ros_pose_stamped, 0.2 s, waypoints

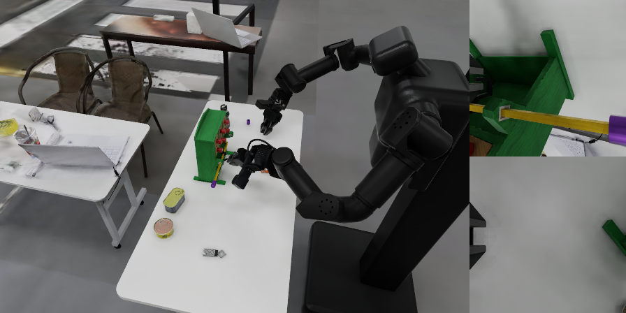R 478 -287 47, 29 30 -91, 73 -69 1, 19. L 569 42 126, 67 -41 -62, 71 9 70, 10. Camera 330 950 1042, 17 -70 -69, -97 -24 0
right_pose: {position: {x: 0.4780, y: -0.2866, z: 0.0465}, orientation: {x: -0.896, y: -0.388, z: -0.198, w: 0.083}}
right_gripper: {position: 0.0188}
left_pose: {position: {x: 0.5694, y: 0.0422, z: 0.1263}, orientation: {x: 0.664, y: 0.610, z: 0.120, w: 0.416}}
left_gripper: {position: 0.0097}

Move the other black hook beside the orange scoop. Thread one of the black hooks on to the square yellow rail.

right_pose: {position: {x: 0.4701, y: -0.2544, z: 0.0498}, orientation: {x: -0.872, y: -0.439, z: -0.194, w: 0.099}}
right_gripper: {position: 0.0000}
left_pose: {position: {x: 0.5483, y: 0.0686, z: 0.1328}, orientation: {x: 0.663, y: 0.611, z: 0.123, w: 0.415}}
left_gripper: {position: 0.0089}
